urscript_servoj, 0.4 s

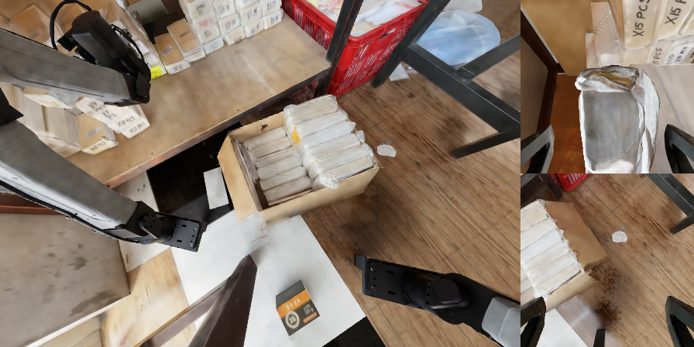R joints -14 76 98 -83 -7 -10, 277 -367 323, 49 1 -87, -3 -100 -2, 98. L joints 16 114 59 55 -65 90, 402 591 203, 15 99 -1, -2 0 -100, 91. Camera 85 16 446, 28 14 -95, 19 -98 -9
servoj([-0.2391, 1.3330, 1.7097, -1.4461, -0.1211, -0.1783]) # right
rq_move(0) # right
servoj([0.2708, 1.9927, 1.0240, 0.9596, -1.1428, 1.5785]) # left
rq_move(18) # left

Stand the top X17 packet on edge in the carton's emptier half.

servoj([0.2889, 2.0149, 1.0512, 0.9338, -1.0980, 1.5622]) # left
rq_move(60) # left
